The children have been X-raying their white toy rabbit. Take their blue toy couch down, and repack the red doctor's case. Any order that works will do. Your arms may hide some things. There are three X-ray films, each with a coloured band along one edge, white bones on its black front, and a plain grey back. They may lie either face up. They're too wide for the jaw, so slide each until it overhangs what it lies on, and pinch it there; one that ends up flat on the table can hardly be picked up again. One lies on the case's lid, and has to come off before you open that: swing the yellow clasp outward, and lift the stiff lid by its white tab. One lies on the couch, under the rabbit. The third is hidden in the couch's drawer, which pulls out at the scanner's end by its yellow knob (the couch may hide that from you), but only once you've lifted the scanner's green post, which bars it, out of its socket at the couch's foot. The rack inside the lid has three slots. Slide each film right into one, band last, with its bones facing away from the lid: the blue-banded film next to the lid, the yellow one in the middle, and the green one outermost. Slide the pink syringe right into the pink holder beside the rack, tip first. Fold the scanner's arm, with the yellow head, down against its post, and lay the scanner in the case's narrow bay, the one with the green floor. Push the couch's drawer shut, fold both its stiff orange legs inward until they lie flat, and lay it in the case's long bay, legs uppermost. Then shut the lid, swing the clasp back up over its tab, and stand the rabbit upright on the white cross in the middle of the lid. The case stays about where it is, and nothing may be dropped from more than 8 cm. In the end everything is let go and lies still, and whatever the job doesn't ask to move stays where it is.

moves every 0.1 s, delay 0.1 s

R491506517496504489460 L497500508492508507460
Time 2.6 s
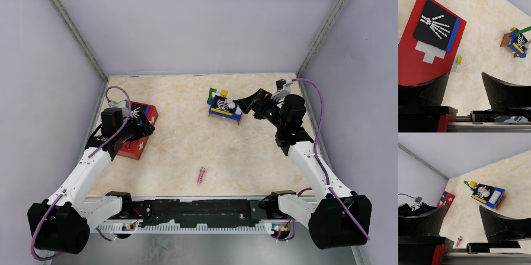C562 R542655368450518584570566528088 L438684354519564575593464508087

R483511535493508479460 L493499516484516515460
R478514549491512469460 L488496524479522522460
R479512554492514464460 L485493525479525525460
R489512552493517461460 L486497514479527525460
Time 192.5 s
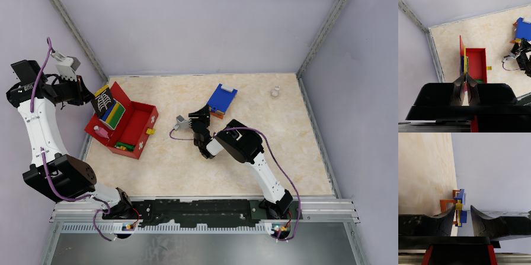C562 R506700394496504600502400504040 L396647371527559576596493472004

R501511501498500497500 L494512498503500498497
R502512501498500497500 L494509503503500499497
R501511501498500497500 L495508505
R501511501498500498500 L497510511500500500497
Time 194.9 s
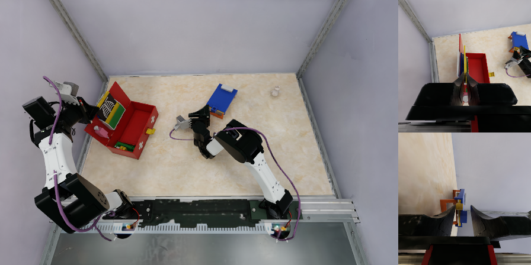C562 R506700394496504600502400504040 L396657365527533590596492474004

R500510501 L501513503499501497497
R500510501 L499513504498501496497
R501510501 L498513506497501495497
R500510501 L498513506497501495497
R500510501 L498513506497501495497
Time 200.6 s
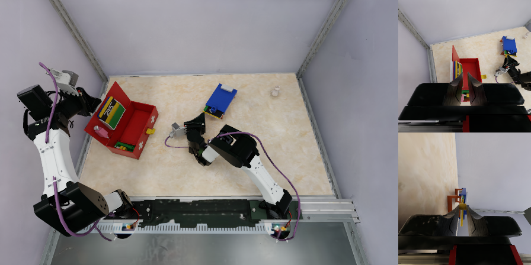C562 R500702384497504600500400504018 L403645366531532589595492469011

R490504464 L497506496496496495500
R490504464 L497506496496496495500
R490503464 L498506496496496496500
R491503464 L499506497496497496500
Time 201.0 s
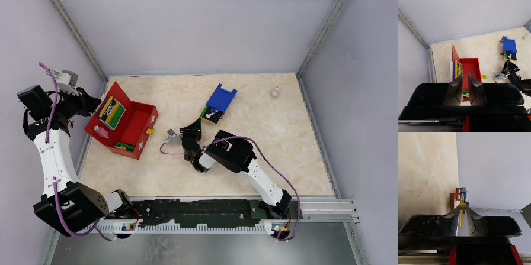C562 R495702376497504600500400504018 L403645366531532589595492470011

R491503465498501502490 L499506497496497496500
R495503473 L499506497496496496500
R500503481 L499506497496496495500
R503504491498500501490 L499506496496496495500
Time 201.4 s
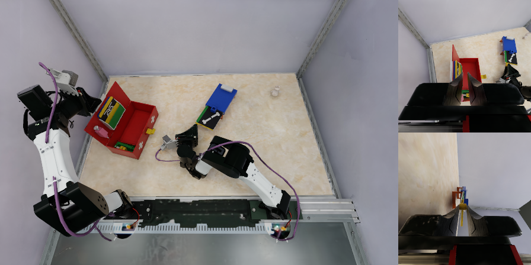C562 R491702369497504600500400504018 L403645366531532589595492470011

R503505496498499500490 L498506496496496496500
R502505496 L498506496496496496500
R503505496 L499506496496496496500
R503505495 L498506496496496496500
R503505495 L498506497496496496500
R503505495 L498506496496496496500
R503505496 L498506497496496496500
R503505495 L498506496496496496500
R503505496 L498506496496496496500
R503505496 L498506496496496495500
R503505496 L499506497496496495500
R503505496 L499506497496497496500
R503505496 L499506497496497496500
R503505496 L498506496496496496500
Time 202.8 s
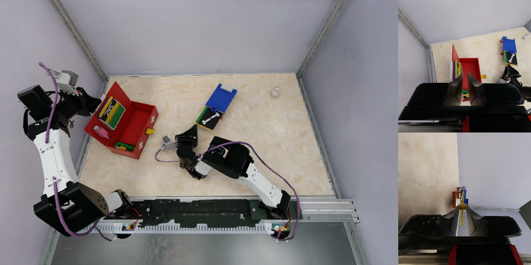C562 R491702368497504600500400504018 L403645366531532589595492470011

R502505497 L499506496496496495500
R502505497 L499506497496496495500
R501505498 L499506497496497495500
R501505498 L499506497496497496500
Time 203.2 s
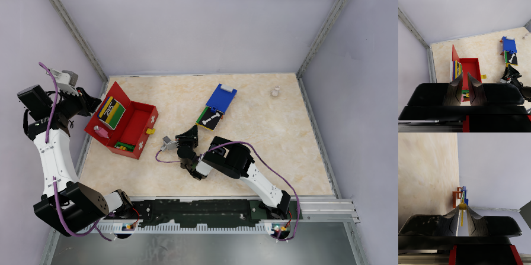C562 R492702368496505600500400505018 L403645366531532589595492470011

R501505498 L498506496496496496500
R501505498 L499506497496497496500
R501505498 L498506496496496495500
R501505498 L499506497496496495500
R501505498 L499506497496497495500
R501505498 L499506497496497496500
R501505498 L499506497496496496500
R501506497498501498523 L520517507493499493500
R502507497498502498523 L539529517490502490500
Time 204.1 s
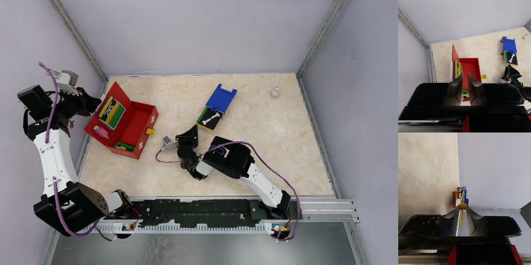C562 R492702368496505600501400505019 L403645366531532589595492470011

R502506497498502497521 L556535525489505488500
R500498500500502497500 L558538528489504489500
R498490487501501498500 L554534528490502490500
R497483474 L552527528492501491500
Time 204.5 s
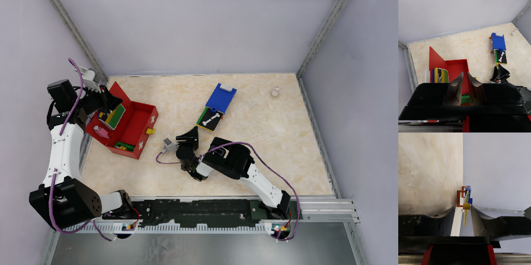C562 R492706366496509599501400509040 L422653372545537581589482459011

R506472476496494508500 L552518531495501492500
R513459486490488518500 L552511534497502492500
R520449501485484528500 L553511535497502492500
R516442512484481536500 L553509536497502492500
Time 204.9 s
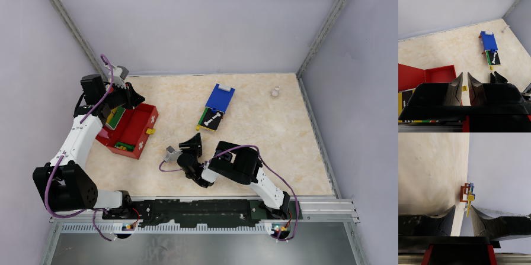C562 R496704357489518598504402519040 L442661380555540574584474452011

R512453518481480537500 L554506536498502492500
R507469517479476533500 L555506535498503491500
R495475521477474531500 L556507534498503491500
R487471526478473531500 L557508534497504491500
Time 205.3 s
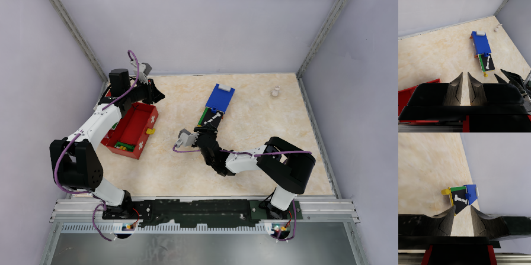C562 R505690362468528590537416539040 L461668389564540566577467445011

R481480530475474530500 L559508532497505491500
R475484534474475530500 L561507531497507490500
R471484535474476531500 L561507529496507490500
R471487535474477530500 L562508528495508490500
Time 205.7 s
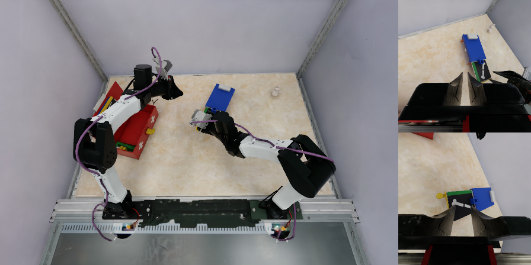C562 R507690372447541574552447567040 L480674399572539557569461440011

R473491532475479528500 L562510525493508490500
R475488530476481527500 L561514523492508491500
R478489524484483523500 L559515520491508492500
R481491520490485519500 L557517519490508492500
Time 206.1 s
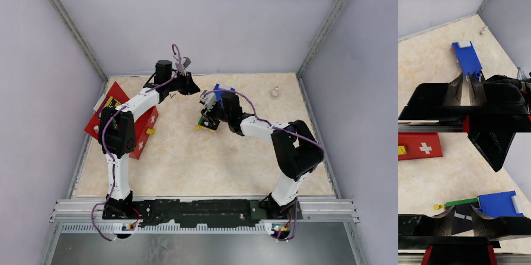C562 R503693381429546554555489583040 L500680408580536548560454434011

R485492515498487513500 L549519514490506494500
R487490515503489510500 L541522509490504495500
R489481517509491507500 L530523503491502497500
R492476518513493506500 L523521501492500498500
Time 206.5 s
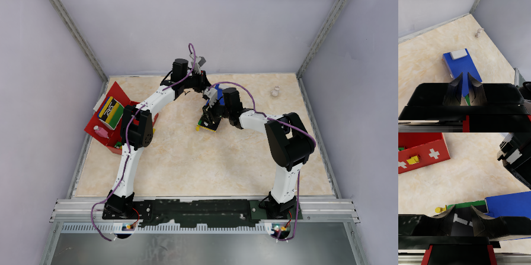C562 R501698381421546541551511585040 L516687414585533540552450431011

R493477518514493504500 L515516502494498499500
R495477519515494503500 L509511504495496499500
R495476519517495502500 L501502505497496499500
R495475518519495501500 L495495506499496499500
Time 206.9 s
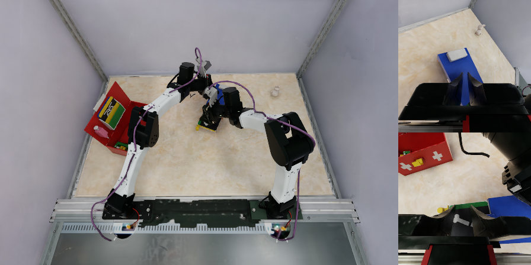C562 R500698381420545539550515585040 L521693414586534537550447432011

R495475518519495501500 L495493506500496499500
R495475519519495501500 L495493506500496499500
R497475520519496501500 L495493506500496499500
R497475520519496501500 L495493506499496499500
R497475520519496501500 L495493506499496499500
R497475520519496501500 L496493505499497499500
R497475520519496501500 L497493505499497499500
R497476519518496501500 L497493504499497499500
R496478517516496501500 L498493504499497499500
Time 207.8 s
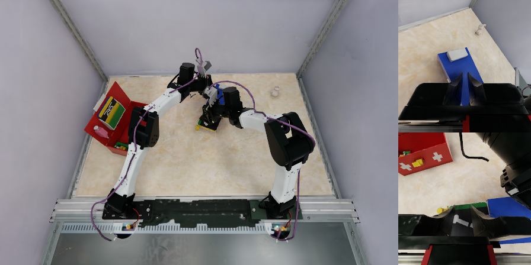C562 R500697381419544540549512586040 L521693414586534538551447432011

R496481514514496501500 L497493504499497499500
R497484511511497501500 L497493504499497499500
R497486509510497501500 L497493504499497499500
R498487509509497501500 L497493504499497499500
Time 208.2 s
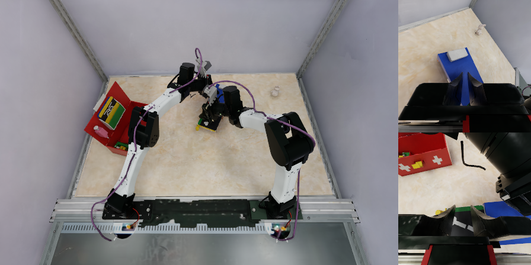C562 R499695383419541541548508587040 L521693414586534538551447432011

R498487509509497500500 L497493504499497499500
R498488508509497500500 L498493504500497499500
R498488508508497500500 L498493503
R498488508508497500500 L498493503
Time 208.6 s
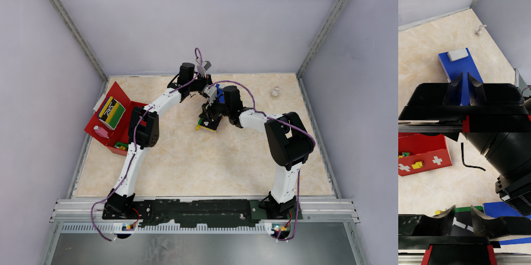C562 R499695383419541542548507587040 L521693415586534539552447433011

R498488508508497501500 L499493502
R498488508508497501500 L499493502
R498489507508497500500 L499493502
R498489507508497500500 L499493502
R498488508508497500500 L499493501
R498488507508497501500 L499493501
R498488507508498501500 L499493502
R498489508508498501500 L499493501
R498489507507498500500 L499493501
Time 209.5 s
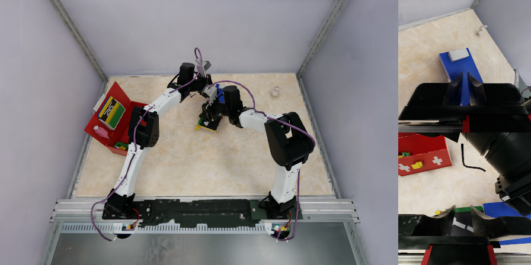C562 R499695383419540542548507587040 L521693415585535539552446434011

R498489507507498500500 L499493502
R498490507507498500500 L499493501
R498490507507498500500 L499493501
R498490507507497500500 L499493501
R498490507507498500500 L499493501
R498490507507498500500 L499493502
R498490507507497500500 L499493501
R498490507507498500500 L499493501
R498490507507498500500 L499493501
R498490507507498500500 L499493501
R498490507507498500500 L499493501
R498490507507498500500 L499493501
R498490506507498500500 L499494501
R499491505506498501500 L499494501
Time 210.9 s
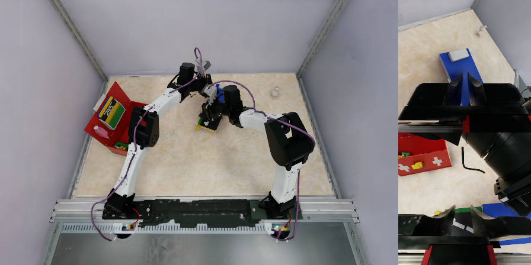C562 R499694384418539542548504588040 L521693415585534539552446434011

R499494503504498501500 L499495501
R500496502 L499495500
R500497501 L499495500
R500498501 L499495500
